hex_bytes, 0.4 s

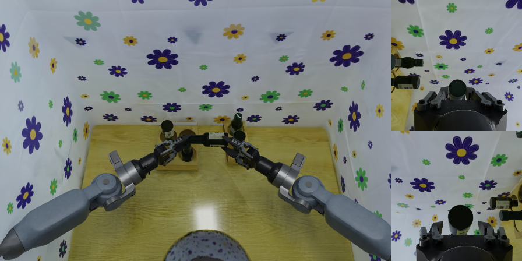R 78 905 472, -83 -1 56, 0 100 0, 65. L -36 903 484, 82 0 57, 0 -100 0, 31. Camera 1182, -1 87 50, 100 1 0

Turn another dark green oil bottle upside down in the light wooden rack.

81280F8DD7F6814807C2080380C803800800800FFF
